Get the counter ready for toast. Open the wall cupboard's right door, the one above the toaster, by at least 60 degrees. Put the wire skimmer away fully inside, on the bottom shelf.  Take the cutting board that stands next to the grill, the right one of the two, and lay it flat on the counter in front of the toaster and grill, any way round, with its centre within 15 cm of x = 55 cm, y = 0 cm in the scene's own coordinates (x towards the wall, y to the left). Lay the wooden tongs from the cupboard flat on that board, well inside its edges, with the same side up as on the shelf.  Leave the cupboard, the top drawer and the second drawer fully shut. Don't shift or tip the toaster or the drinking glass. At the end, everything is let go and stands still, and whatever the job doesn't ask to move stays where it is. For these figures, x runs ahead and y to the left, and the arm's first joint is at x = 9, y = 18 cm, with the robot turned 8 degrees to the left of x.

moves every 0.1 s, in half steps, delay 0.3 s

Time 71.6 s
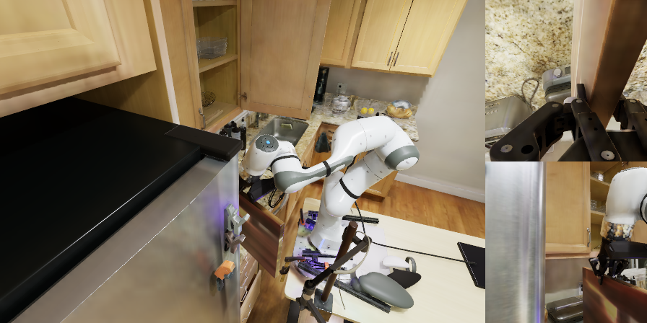C535 R491671440471590534423499437024e629606435

R513502610504538498490
R513504610504538498490
R512504612504538498490
R512506609504538498490
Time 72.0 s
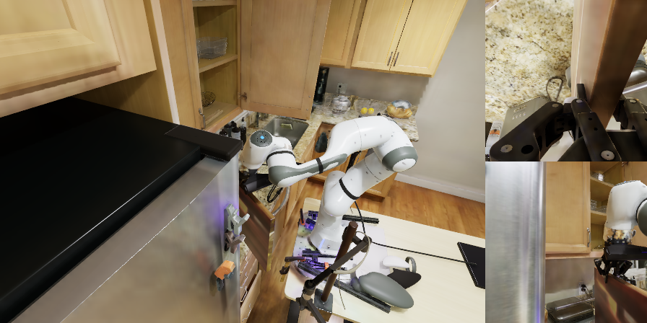C535 R493673454477590538413498451024e628606434

R510506608503538495490
R509508610503538495490
R507508606502536494490
R504508606502536494490
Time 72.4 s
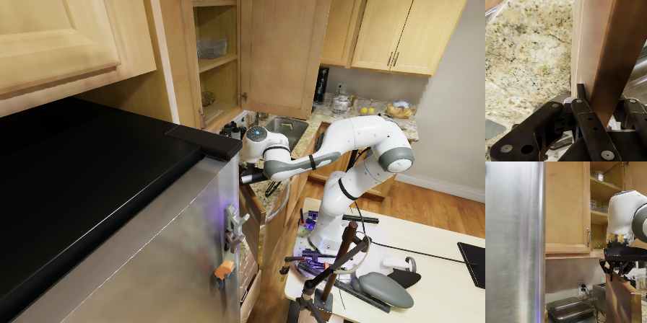C535 R495674469483589542406498467024e626606432

R503506608500534496490
R499504603502532497490
R495502606502532497490
R494502607502532497490
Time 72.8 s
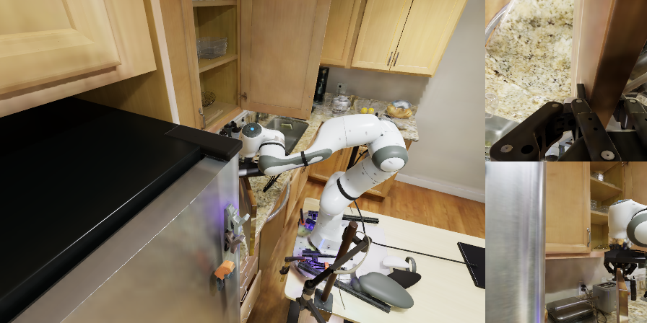C535 R498677483491589544401498483024e622605432

R490502602502530497490
R489504607501528498490
R488504608501526498490
R487504603501524498490
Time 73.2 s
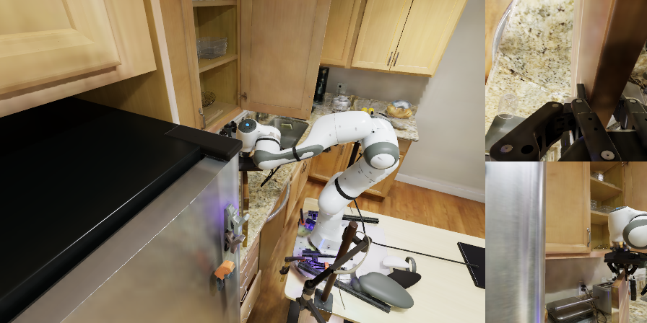C535 R500678497497589545400498499024e616604433

R488506606501524498490
R487506607501524498490
R486506600501522498490
R484508604500520500490
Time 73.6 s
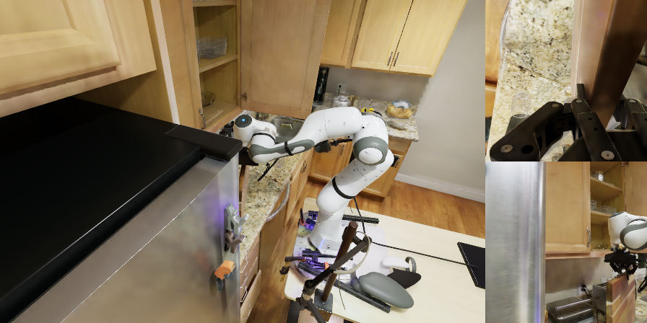C535 R501680510502589545401497511024e610602437

R485510606500520500490
R485508599500518500490
R485510602503520499490
R486510605503520499490
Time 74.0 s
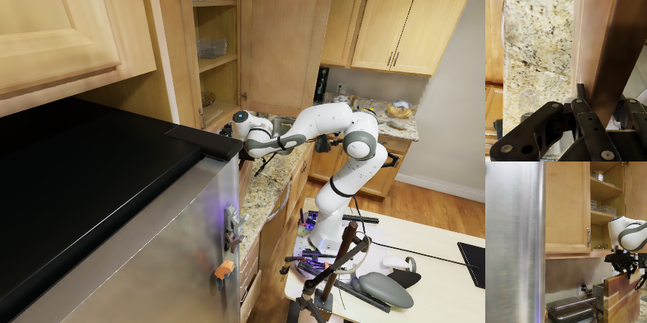C535 R501681523506589545402496522024e604601442

R486510597502518501490
R485514602500518500490
R483518605500518500490
R483516586501514498490
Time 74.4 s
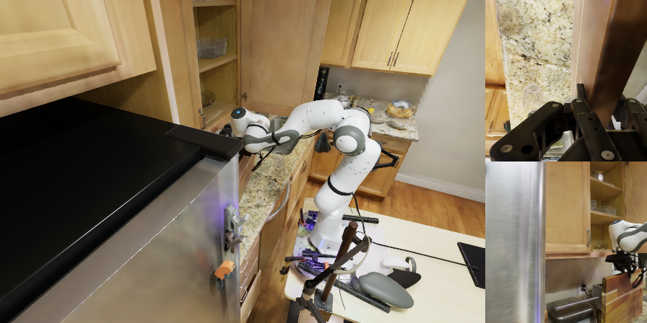C535 R501683536509589545405494530024e598601449

R480526580501512498490
R478532572500510500490
R474542559498508499490
R472544551
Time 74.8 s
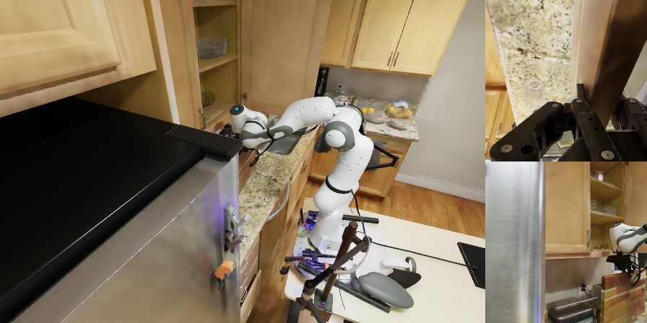C535 R501684549511589544408493538024e593601456

R475538539
R478534531
R483530527
R484524525
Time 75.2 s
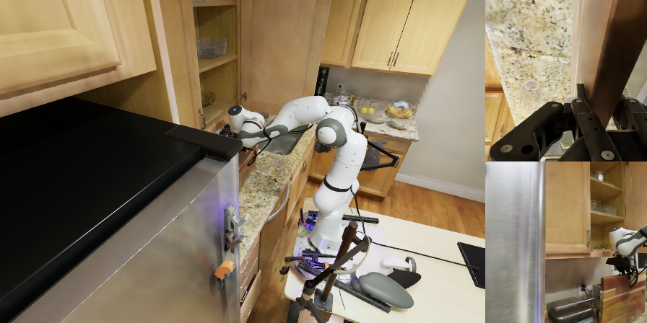C535 R499689556512589544409492541024e588602462

R487522525
R491520522
R491520522
R492522521
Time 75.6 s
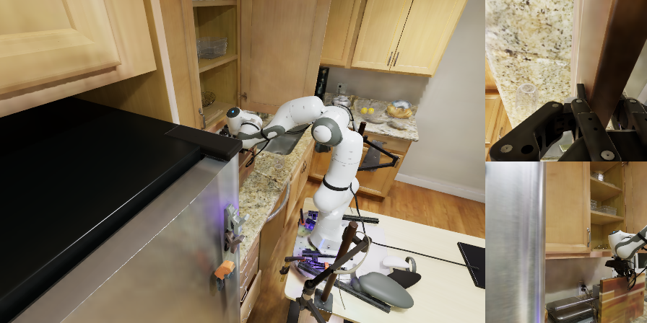C535 R497693559512589543409492541024e585604466

R490522520
R492518516
R493514515
R495510511
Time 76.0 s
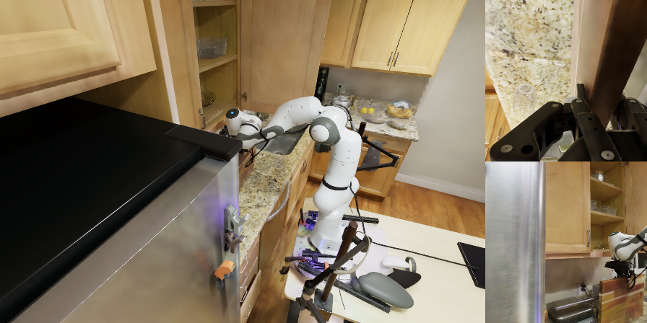C535 R496695560512589543409492541024e584604468

R496508510
R496508510
R497508508
R497508508
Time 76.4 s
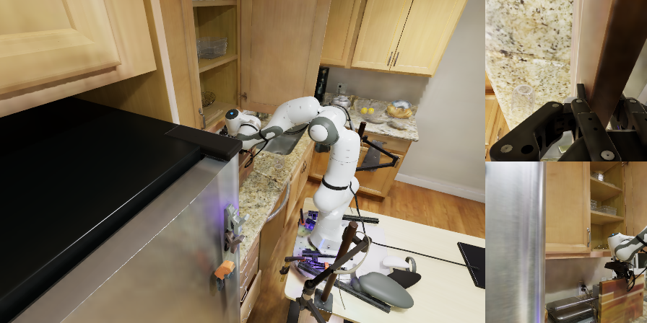C535 R495696561512589543409492541024e583605469

R500508504
R500506500
R502502497
R503502495
R504502493
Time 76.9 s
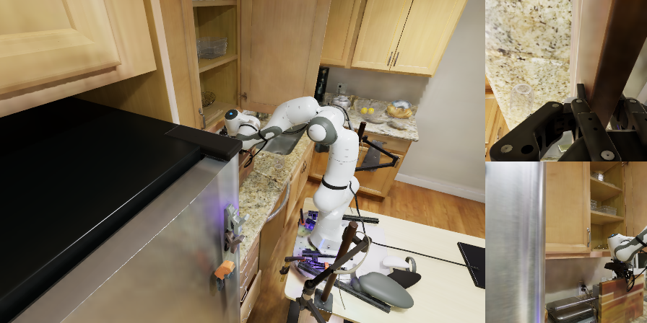C535 R495697563512589544409492541024e583605470

R506502494
R505502496
R505502496
R504502498
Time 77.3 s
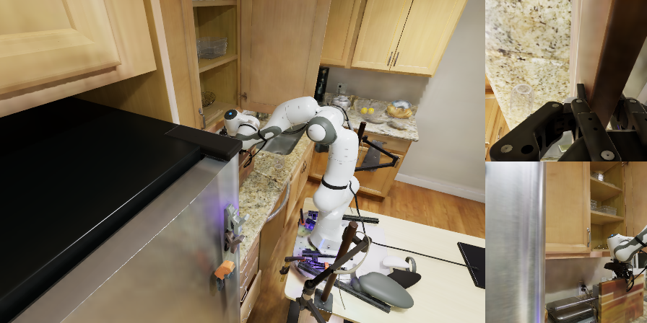C535 R494697563513589544409493541024e582605471

R504502498
R504502498
R504502498501498498514
R504502498501498498509
R504502498501498498510
R506518490
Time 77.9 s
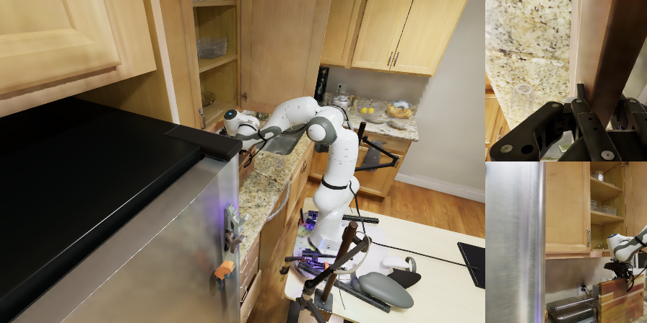C535 R495697563513589543409493541024e582605470

R509552482490500496500
R505568484489498495500
R503562488489500498500
R497544493493500500500
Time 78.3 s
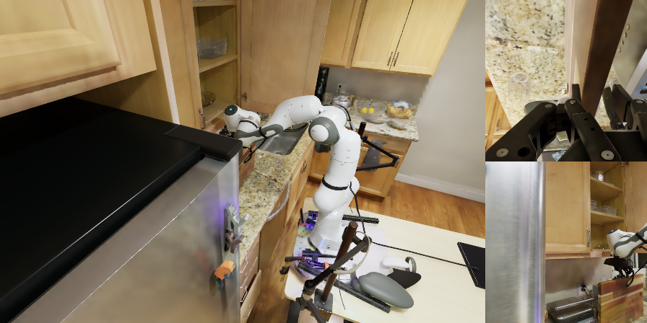C535 R495689564512587548409490541034e584604468

R492520497
R490500501
R492490502
R496490502498500506500
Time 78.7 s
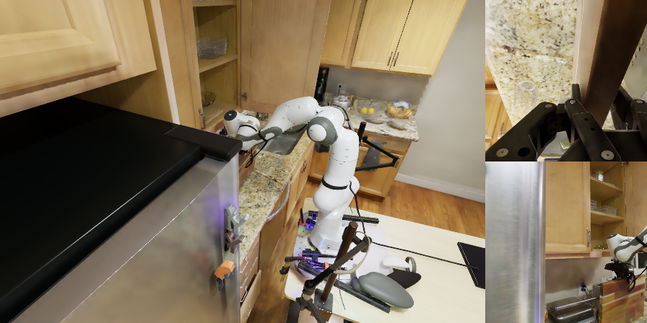C535 R496698562515589544409495541034e583605470

R502490501496500507500
R508494498485498512500
R515498495478496517500
R521502492470494521500
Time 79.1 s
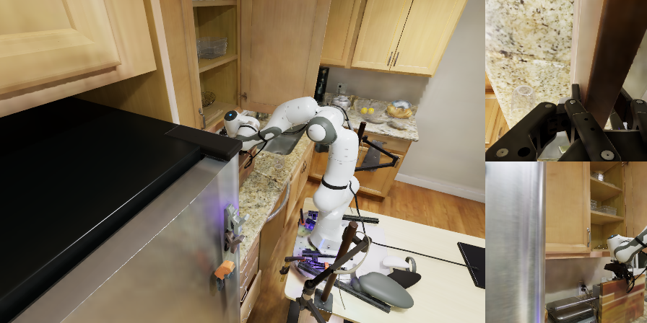C535 R495698562512590543409493541034e583605470

R530506490465492525500
R536508485463490529500
R538510481462490530500
R543510477464488531500
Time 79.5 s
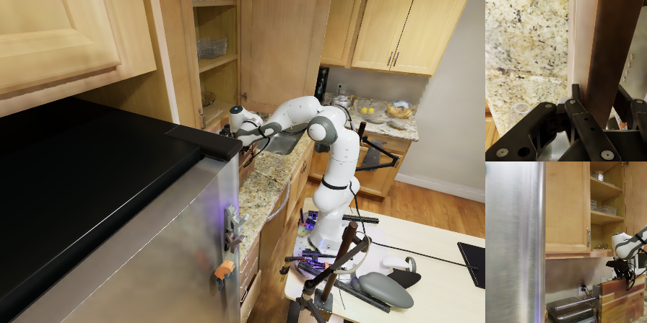C535 R495698561501596529410488542034e585605470

R542510475464488531500
R544512471465488532500
R545512469468486532500
R556516464476488530500
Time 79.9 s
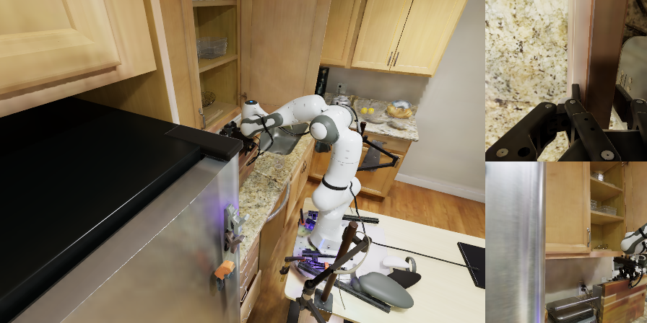C535 R499699560485598510411482542034e588604469

R562516459487490528500
R570518452497492527466
R576518446507494526466
R582520445515496528469
